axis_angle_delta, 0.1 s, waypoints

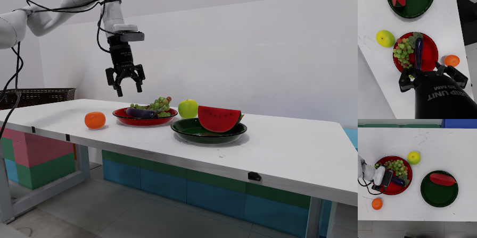R 460 161 105, 13 -14 -98, -98 -17 -11, 79. Camera 99 -639 203, 57 79 -22, 81 -59 0

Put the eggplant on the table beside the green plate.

position: 1.2 0.0 0.4; rotation: 0.10 -0.19 -0.98 3.6; gripper: 8.0
